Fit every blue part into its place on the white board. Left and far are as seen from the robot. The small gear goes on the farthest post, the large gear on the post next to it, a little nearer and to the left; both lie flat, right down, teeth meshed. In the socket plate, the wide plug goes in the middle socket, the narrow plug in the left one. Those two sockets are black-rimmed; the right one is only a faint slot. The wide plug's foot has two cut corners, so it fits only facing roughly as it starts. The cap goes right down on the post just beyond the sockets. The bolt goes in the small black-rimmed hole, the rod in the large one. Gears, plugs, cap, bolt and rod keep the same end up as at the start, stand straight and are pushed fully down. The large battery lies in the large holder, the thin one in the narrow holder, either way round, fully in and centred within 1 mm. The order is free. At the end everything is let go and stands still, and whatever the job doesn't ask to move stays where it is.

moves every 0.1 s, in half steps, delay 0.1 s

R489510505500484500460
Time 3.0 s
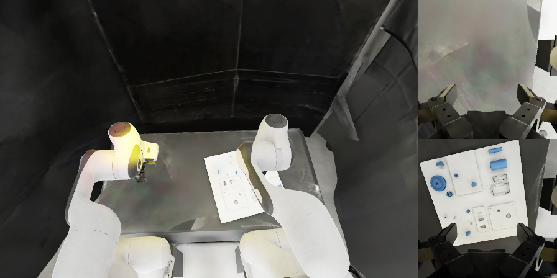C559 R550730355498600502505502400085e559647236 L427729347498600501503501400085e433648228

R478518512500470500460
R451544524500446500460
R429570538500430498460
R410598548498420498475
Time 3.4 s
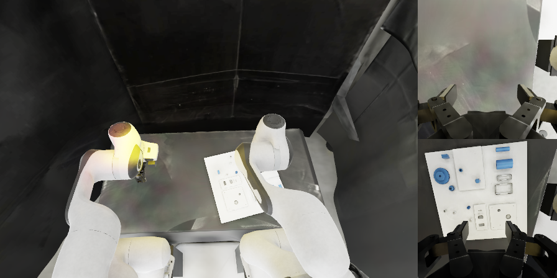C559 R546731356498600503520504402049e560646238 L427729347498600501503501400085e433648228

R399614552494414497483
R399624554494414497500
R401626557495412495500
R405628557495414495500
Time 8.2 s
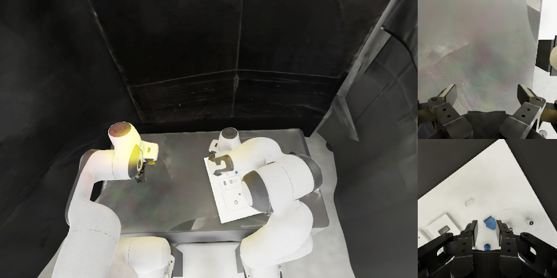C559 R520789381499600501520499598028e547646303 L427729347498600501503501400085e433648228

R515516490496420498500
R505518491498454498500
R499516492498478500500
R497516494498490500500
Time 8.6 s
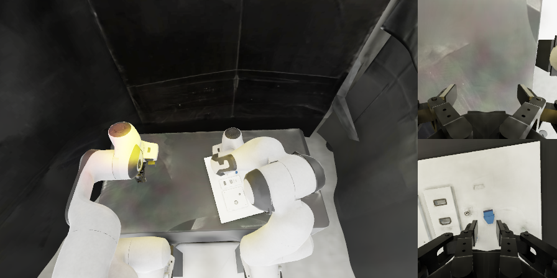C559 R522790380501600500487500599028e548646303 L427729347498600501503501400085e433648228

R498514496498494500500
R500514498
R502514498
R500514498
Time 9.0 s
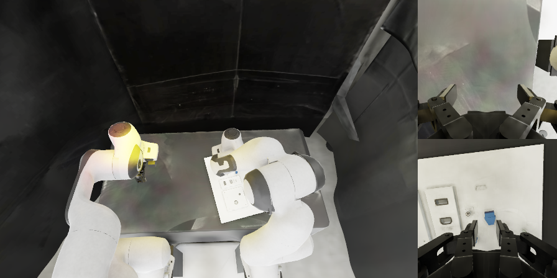C559 R522790380501600500486500599028e548646303 L427729347498600501503501400085e433648228

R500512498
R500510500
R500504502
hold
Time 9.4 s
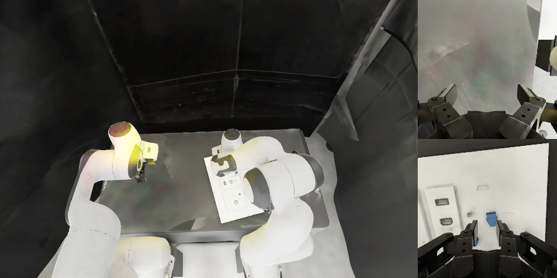C559 R522792379501600499485501599028e548646304 L427729347498600501503501400085e433648228

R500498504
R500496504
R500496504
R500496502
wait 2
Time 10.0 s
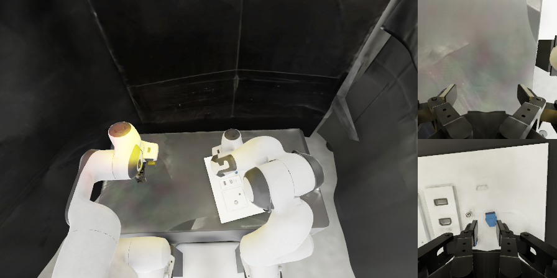C559 R522792380500600499485501599028e548646305 L427729347498600501503501400085e433648228

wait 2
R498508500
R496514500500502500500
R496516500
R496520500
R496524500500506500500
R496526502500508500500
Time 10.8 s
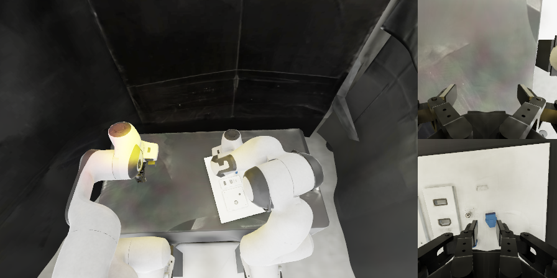C559 R522793380501600499484501599028e548647306 L427729347498600501503501400085e433648228

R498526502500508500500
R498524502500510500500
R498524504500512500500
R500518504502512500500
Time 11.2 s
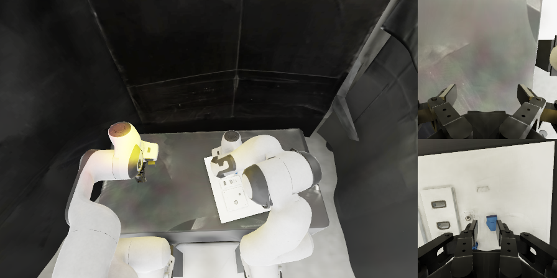C559 R521796379500600499485501599028e548648307 L427729347498600501503501400085e433648228

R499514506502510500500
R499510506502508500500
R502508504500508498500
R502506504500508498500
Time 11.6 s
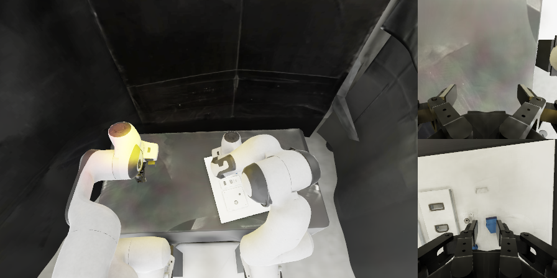C559 R521797379500600499487501599028e547648308 L427729347498600501503501400085e433648228

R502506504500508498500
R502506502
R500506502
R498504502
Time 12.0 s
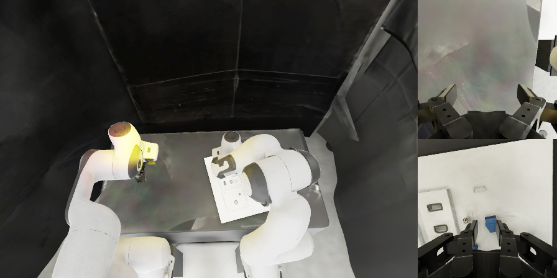C559 R522797380500600499490501599028e547649309 L427729347498600501503501400085e433648228

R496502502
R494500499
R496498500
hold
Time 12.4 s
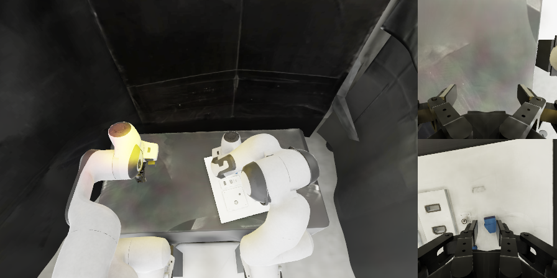C559 R521798380500600499490501600028e547649310 L427729347498600501503501400085e433648228

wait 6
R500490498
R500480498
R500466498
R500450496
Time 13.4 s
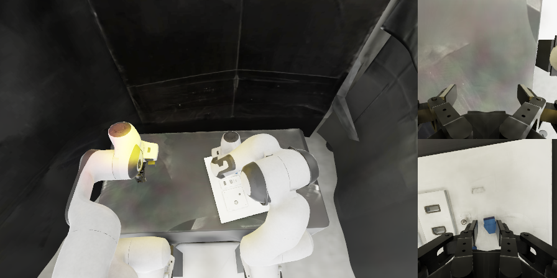C559 R521797381501600499490501600028e547649309 L427729347498600501503501400085e433648228

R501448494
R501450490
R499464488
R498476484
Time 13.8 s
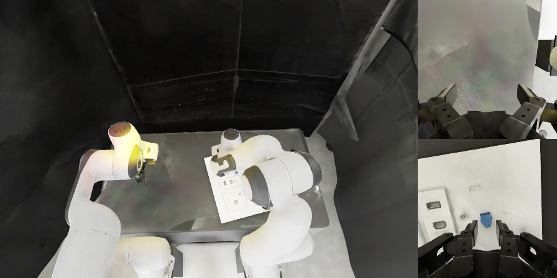C559 R521792382501600501490499600028e548647306 L427729347498600501503501400085e433648228

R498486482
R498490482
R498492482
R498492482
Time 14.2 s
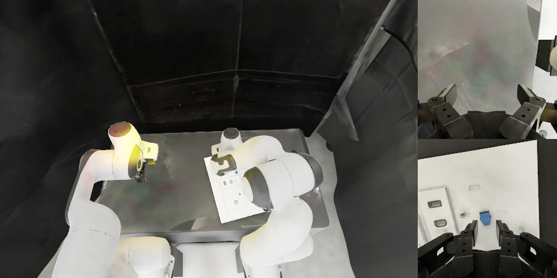C559 R521791382501600501490499600028e548646305 L427729347498600501503501400085e433648228

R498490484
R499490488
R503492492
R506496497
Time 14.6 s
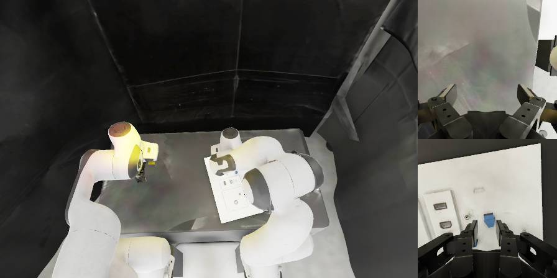C559 R520790380501600499491501600028e548646304 L427729347498600501503501400085e433648228

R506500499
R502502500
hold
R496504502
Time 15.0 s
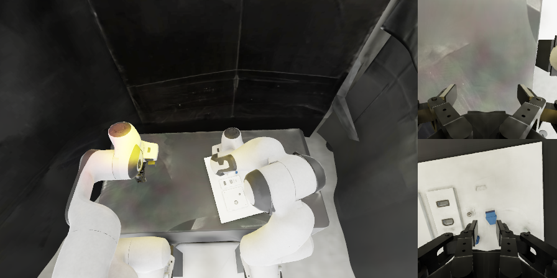C559 R522790380501600499490501600028e548645303 L427729347498600501503501400085e433648228

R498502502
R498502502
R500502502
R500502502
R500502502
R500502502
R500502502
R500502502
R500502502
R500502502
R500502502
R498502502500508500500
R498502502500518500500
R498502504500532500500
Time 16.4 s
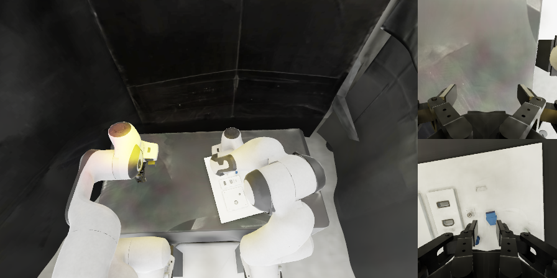C559 R521790380500600499492501600028e548645302 L427729347498600501503501400085e433648228

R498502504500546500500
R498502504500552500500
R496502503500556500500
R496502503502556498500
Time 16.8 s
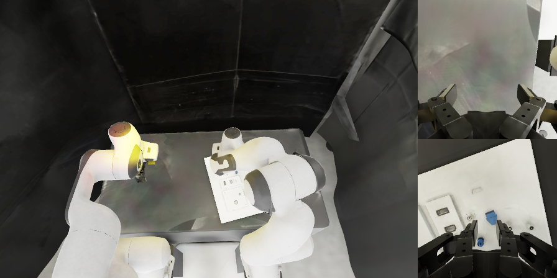C559 R521790380499600499510501599028e548645302 L427729347498600501503501400085e433648228

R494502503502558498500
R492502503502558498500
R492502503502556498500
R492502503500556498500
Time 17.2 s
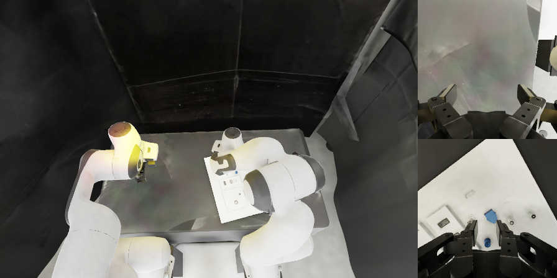C559 R521790380499600499536501593028e548645302 L427729347498600501503501400085e433648228

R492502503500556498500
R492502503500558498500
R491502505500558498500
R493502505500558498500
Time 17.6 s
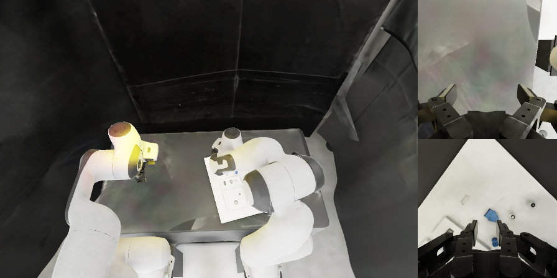C559 R521790380500600499560501580028e547645302 L427729347498600501503501400085e433648228

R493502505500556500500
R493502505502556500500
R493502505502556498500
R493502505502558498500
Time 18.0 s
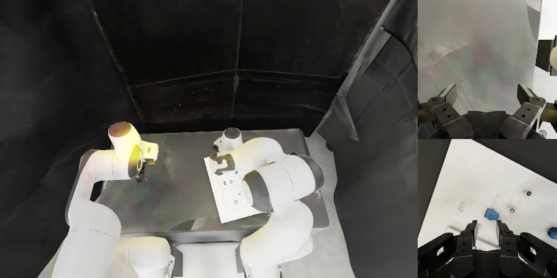C559 R521790380499600499579501561028e547645302 L427729347498600501503501400085e433648228

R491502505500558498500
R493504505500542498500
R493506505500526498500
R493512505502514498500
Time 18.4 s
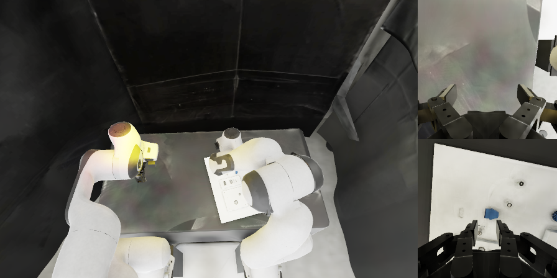C559 R521790380499600499591501541028e547646302 L427729347498600501503501400085e433648228

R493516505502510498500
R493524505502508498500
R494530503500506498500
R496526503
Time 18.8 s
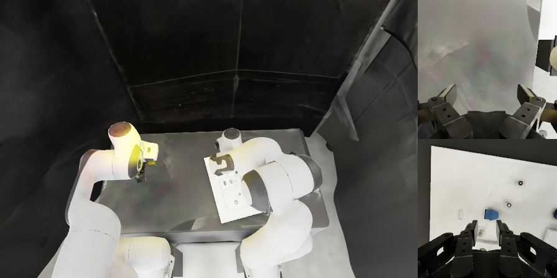C559 R520791380499600499592501539028e546646303 L427729347498600501503501400085e433648228

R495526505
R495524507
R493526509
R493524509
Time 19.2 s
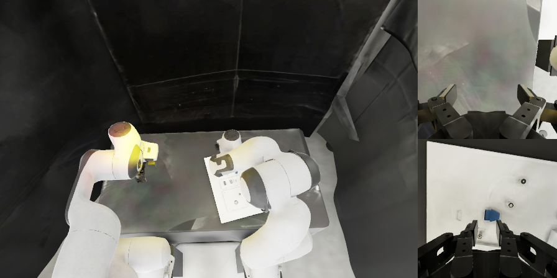C559 R521794379499600499592501539028e546647305 L427729347498600501503501400085e433648228

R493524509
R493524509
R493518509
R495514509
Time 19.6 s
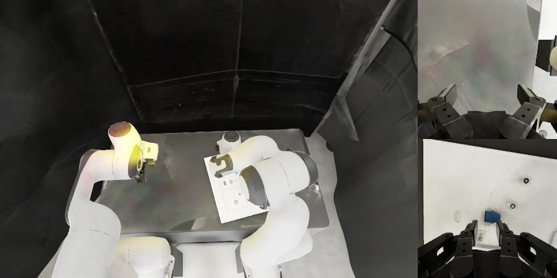C559 R521796379499600499592501539028e545648307 L427729347498600501503501400085e433648228

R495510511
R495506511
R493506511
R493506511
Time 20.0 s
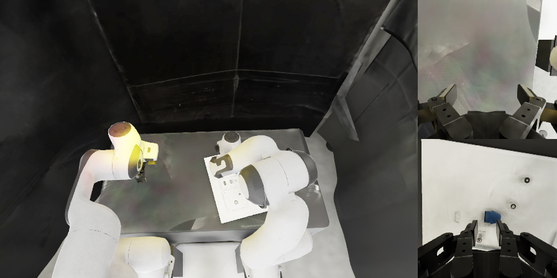C559 R521797379499600499592501538028e545648308 L427729347498600501503501400085e433648228

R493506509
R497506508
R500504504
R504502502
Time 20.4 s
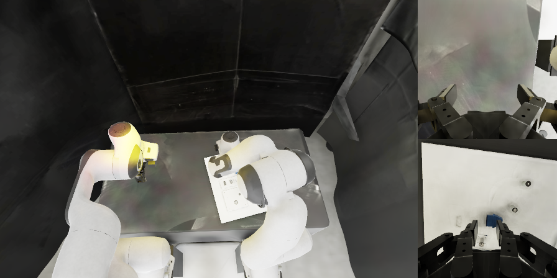C559 R519797380499600499593501537028e544649308 L427729347498600501503501400085e433648228

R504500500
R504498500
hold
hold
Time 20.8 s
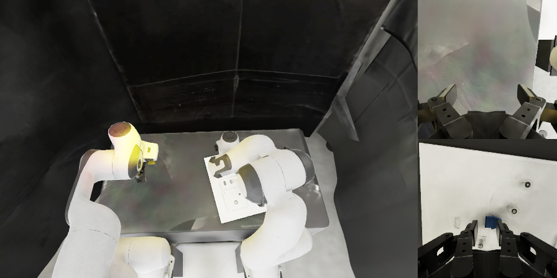C559 R520798380500600499593500537028e544649309 L427729347498600501503501400085e433648228

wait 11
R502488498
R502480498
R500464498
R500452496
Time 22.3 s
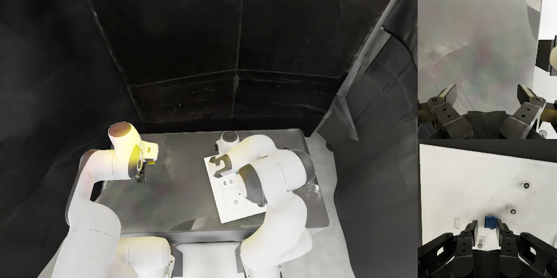C559 R520797381500600500593500537028e544648308 L427729347498600501503501400085e433648228

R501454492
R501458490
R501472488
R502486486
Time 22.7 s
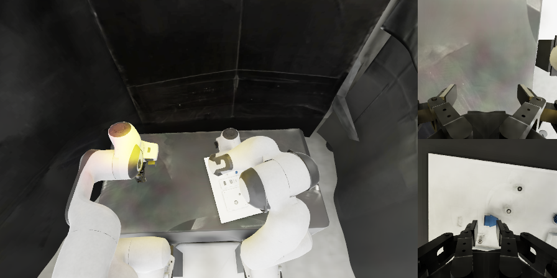C559 R520791382500600501593500537028e545647305 L427729347498600501503501400085e433648228

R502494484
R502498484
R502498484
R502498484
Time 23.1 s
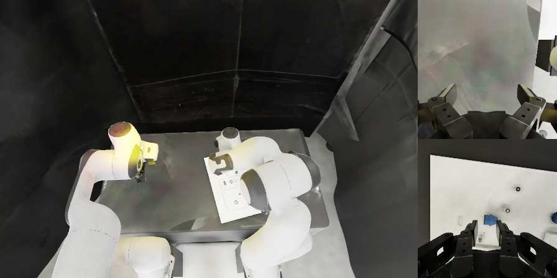C559 R520790382500600501593500537028e546646304 L427729347498600501503501400085e433648228

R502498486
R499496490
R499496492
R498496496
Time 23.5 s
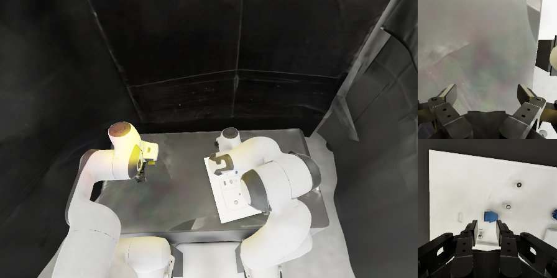C559 R520790381500600499593500537028e546646303 L427729347498600501503501400085e433648228

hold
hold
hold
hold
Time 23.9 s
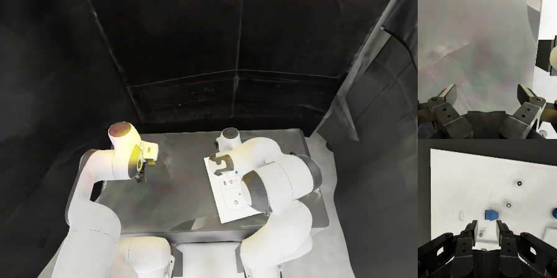C559 R520790380500600500593500537028e546646302 L427729347498600501503501400085e433648228

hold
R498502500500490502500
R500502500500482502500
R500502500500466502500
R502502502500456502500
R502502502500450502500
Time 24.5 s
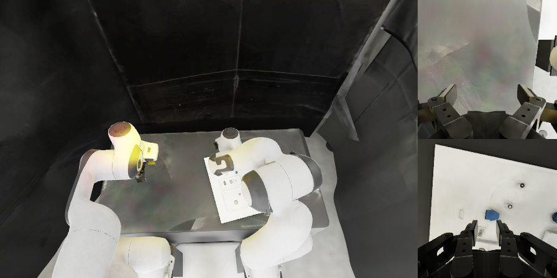C559 R520790380500600499588500548028e546646303 L427729347498600501503501400085e433648228

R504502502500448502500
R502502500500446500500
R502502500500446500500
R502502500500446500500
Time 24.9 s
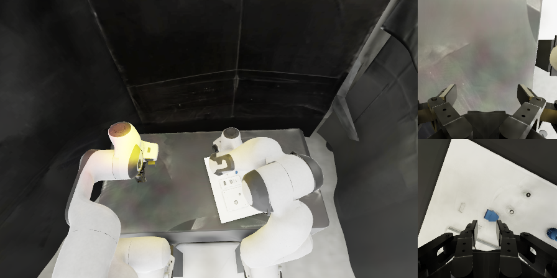C559 R520790380500600499572501569028e547646303 L427729347498600501503501400085e433648228

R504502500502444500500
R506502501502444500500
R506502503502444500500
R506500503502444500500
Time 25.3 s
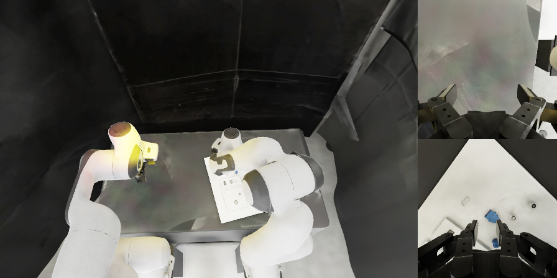C559 R520790379499600499552501586028e547646303 L427729347498600501503501400085e433648228

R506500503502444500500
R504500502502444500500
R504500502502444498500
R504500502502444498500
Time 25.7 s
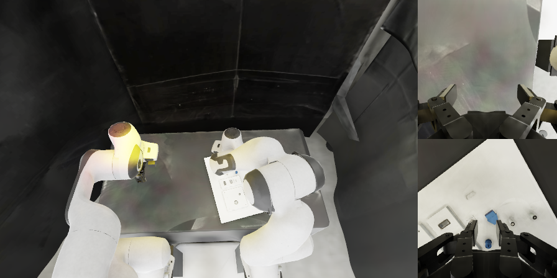C559 R521790379499600498530502595028e548646303 L427729347498600501503501400085e433648228

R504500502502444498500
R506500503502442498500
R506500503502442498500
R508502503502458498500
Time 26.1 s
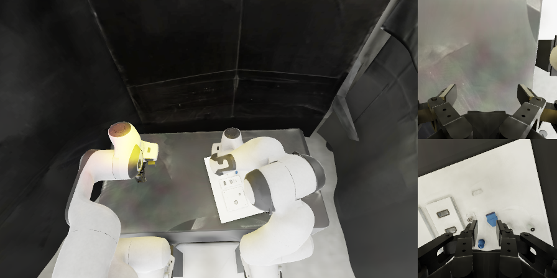C559 R521790379499600498504502600028e548646303 L427729347498600501503501400085e433648228

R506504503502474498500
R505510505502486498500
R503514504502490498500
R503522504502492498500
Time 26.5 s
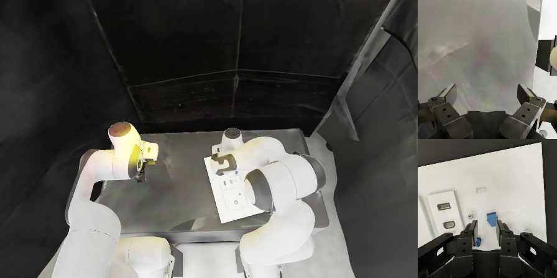C559 R521790379499600498493502600028e549646303 L427729347498600501503501400085e433648228

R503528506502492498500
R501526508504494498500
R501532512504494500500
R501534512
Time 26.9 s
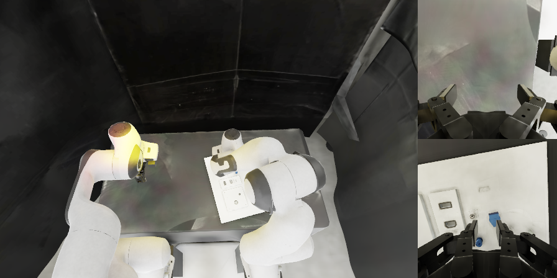C559 R521791378500600498491502600028e549646304 L427729347498600501503501400085e433648228

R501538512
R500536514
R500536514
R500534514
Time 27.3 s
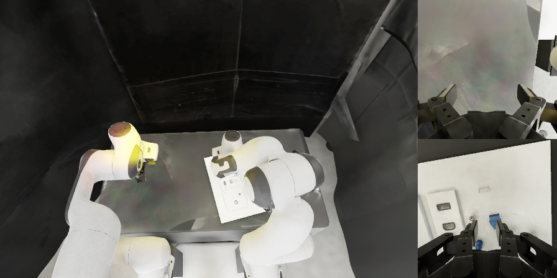C559 R521794378499600498490502600028e548647305 L427729347498600501503501400085e433648228

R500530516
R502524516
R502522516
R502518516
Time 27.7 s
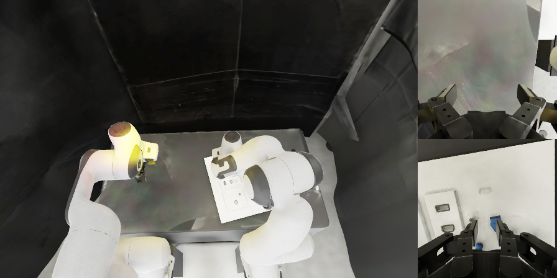C559 R521795378499600498490502599028e548647307 L427729347498600501503501400085e433648228

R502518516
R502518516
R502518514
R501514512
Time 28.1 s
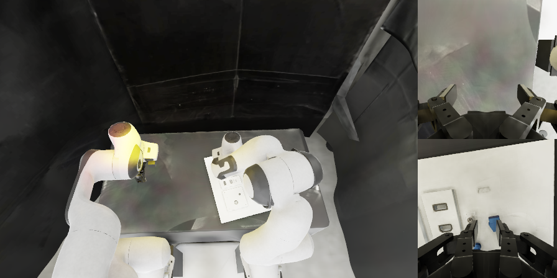C559 R522797379499600500489500599028e548648308 L427729347498600501503501400085e433648228

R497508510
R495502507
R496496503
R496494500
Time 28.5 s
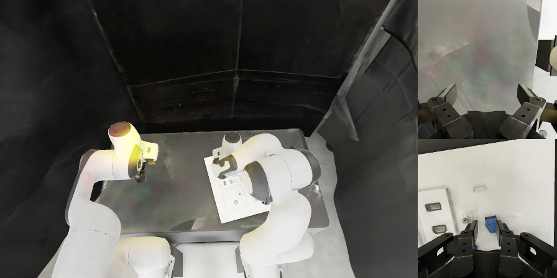C559 R522798380499600500489500599028e548649310 L427729347498600501503501400085e433648228

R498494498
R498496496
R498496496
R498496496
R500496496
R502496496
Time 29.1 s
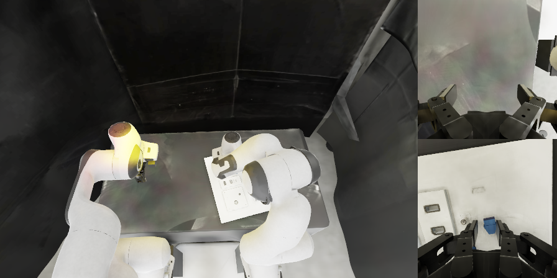C559 R521798380499600500489500599028e548649310 L427729347498600501503501400085e433648228

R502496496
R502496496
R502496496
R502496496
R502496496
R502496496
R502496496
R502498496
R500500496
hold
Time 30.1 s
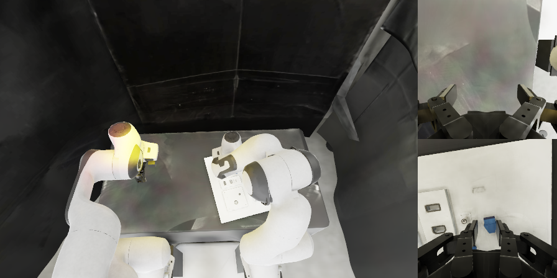C559 R521797380500600500489500599028e548649310 L427729347498600501503501400085e433648228

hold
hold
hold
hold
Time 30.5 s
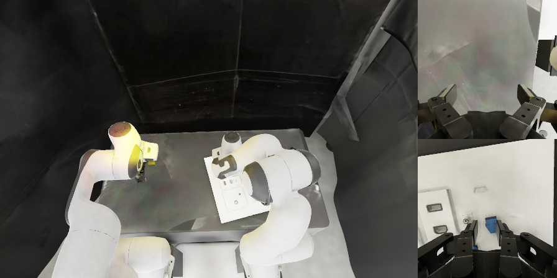C559 R521798380500600500489500599028e548648309 L427729347498600501503501400085e433648228

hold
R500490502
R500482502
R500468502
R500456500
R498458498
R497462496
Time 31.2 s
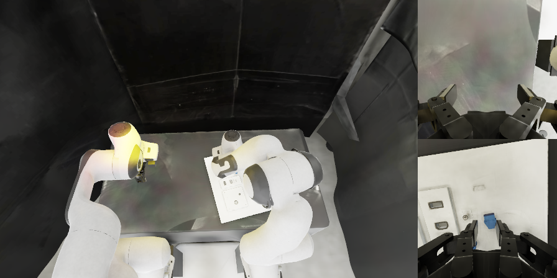C559 R522794380501600500489500599028e548647307 L427729347498600501503501400085e433648228

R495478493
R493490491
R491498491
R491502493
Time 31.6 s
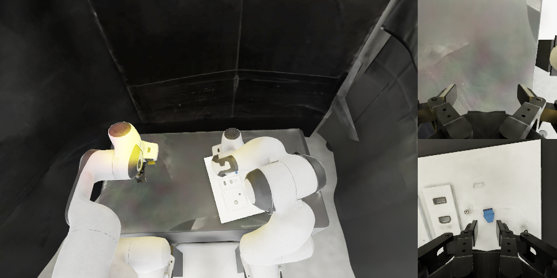C559 R522790381502600501489499599028e549646303 L427729347498600501503501400085e433648228

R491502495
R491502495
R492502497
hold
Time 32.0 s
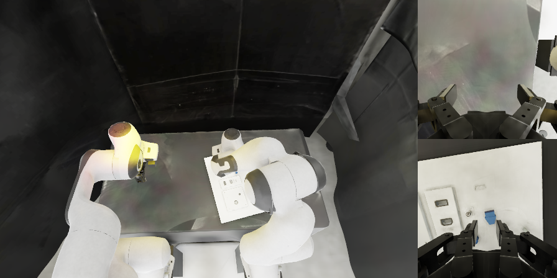C559 R521790380501600500490500599028e549645303 L427729347498600501503501400085e433648228

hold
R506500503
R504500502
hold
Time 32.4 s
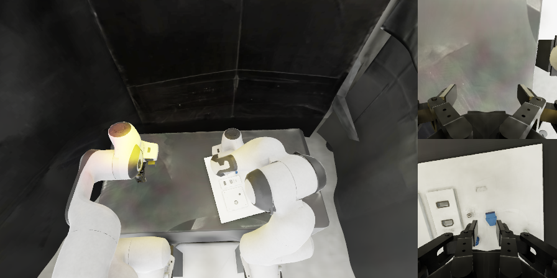C559 R522790380500600500489500599028e549645303 L427729347498600501503501400085e433648228

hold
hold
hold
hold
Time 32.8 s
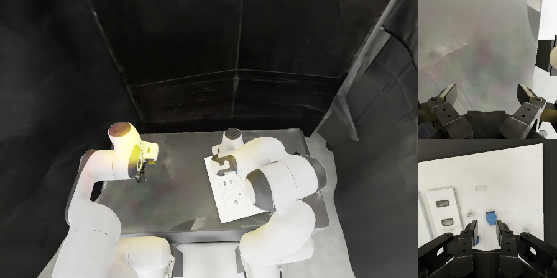C559 R521790380500600500489500599028e549645303 L427729347498600501503501400085e433648228

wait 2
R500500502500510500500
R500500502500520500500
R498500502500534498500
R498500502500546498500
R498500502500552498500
